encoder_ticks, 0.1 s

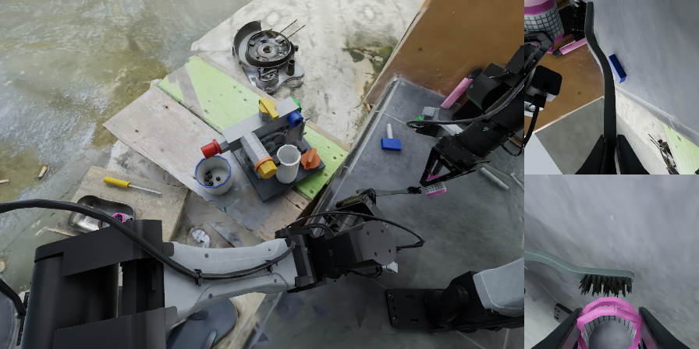R joints -11 107 78 -87 -16 -37, 242 -349 228, -36 35 -86, 28 -84 -46, 35. L joints -79 131 83 24 -35 97, 207 -217 224, 70 -63 -34, 1 48 -88, 7. Camera 54 0 692, 39 0 -92, 0 -100 0
1923,3270,2936,1060,1867,1633,35,1150,3542,2992,2320,1654,3149,7

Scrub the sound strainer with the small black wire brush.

1923,3270,2936,1060,1867,1633,0,1150,3544,2998,2312,1656,3150,0
